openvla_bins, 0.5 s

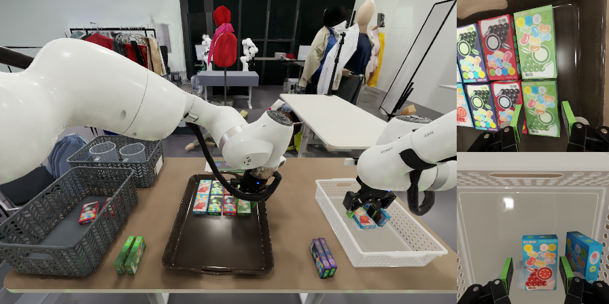R 430 205 666, 0 82 58, 100 -2 4, 64. L 56 172 699, -18 74 64, 98 19 7, 51. Camera 532, 0 -86 -51

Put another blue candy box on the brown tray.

128 128 128 127 127 128 133 99 109 115 128 127 124 174
